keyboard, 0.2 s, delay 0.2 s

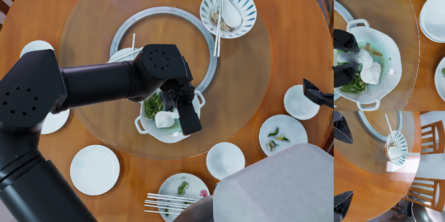R 431 787 272, -32 58 75, 92 0 39, 92. L 30 877 188, 2 100 -8, -96 0 -28, 22. Camera 1002, 0 98 20, 100 0 0

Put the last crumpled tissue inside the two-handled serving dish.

L> f12 x14
